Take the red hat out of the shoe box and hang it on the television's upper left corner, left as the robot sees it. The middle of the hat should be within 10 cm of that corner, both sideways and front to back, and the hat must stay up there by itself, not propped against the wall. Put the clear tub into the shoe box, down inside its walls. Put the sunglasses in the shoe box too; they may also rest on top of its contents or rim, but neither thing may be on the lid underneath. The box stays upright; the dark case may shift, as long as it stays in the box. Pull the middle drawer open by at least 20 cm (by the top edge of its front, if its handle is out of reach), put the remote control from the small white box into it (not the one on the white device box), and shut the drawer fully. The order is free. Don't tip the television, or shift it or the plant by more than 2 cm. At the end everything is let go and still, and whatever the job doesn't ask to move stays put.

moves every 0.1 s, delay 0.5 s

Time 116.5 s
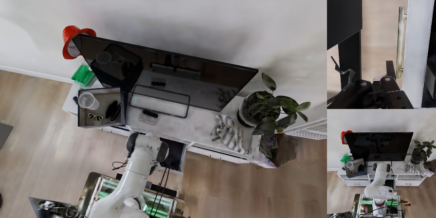C572 R477892246494597477523524594034e481724270

R499499507
R500501508
R500503507
R501503507
R502504506
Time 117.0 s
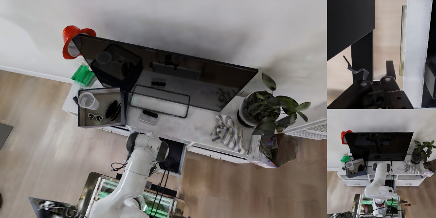C572 R476890241494596474524527593034e481724271

R502504505
R502504504
R501504502
R501503501
R500503499
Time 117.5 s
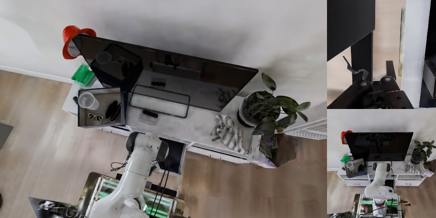C572 R475889242493596474523527593034e481722271

R500503499
R499503499
R499503499
R499502499
R499502499
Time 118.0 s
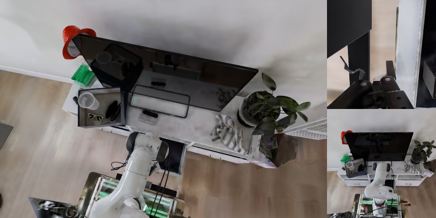C572 R476889243494597475523526594034e481722271

hold
hold
hold
hold
hold
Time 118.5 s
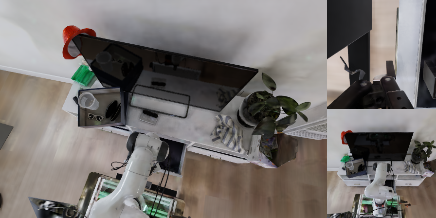C572 R476890243493597475523526594034e481723271

R501486500
R500472500
R501459506503493502500
R502447511506486504500
R502441515508480506500
R501440516509478507500
R501440515509476508505
R502441515510476508505
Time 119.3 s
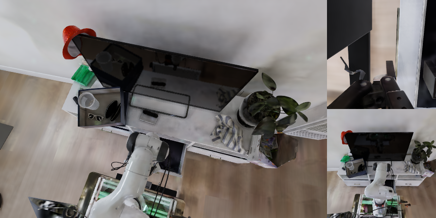C572 R476889243494597475523526594034e482722271

R502442514510475508506
R503442514510475508500
R503442513510475507500
R503442514510475507500
R503442514510475507500
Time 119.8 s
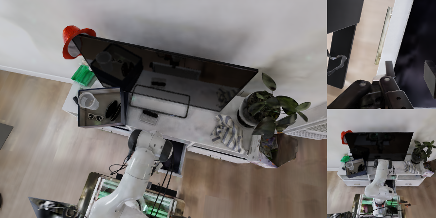C572 R476875250492598483498516599037e486708271

R502442514510475507500
R502443513510475507505
R502443512510475507505
R501444511509475508506
R500444512509475508500
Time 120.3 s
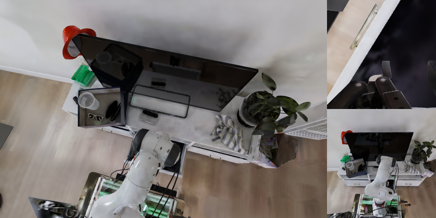C572 R477859257486599493466502594042e494693267

R500443512509475508500
R501444512509475507500
R502445511509475506500
R502446511509475506500
R502449511510475505505
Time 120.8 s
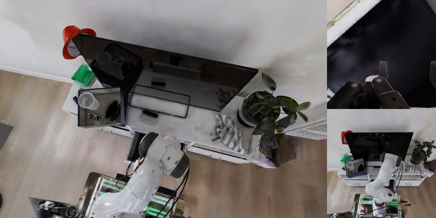C572 R479844265478598502440485578048e503679257

R503451511511474505505e521474428
R503456511511474504505
R501459512511475504500
R499462515511475504500
R498465517511476504500
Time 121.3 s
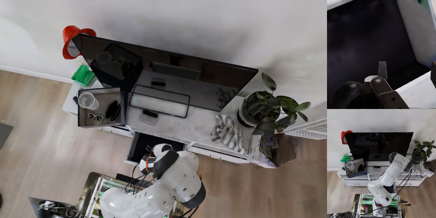C572 R479827272467594506422469554050e517666235

R497470521512476505500
R497474524513477505500
R499479528514477505500
R500481531515478505500
R500485534515478505505
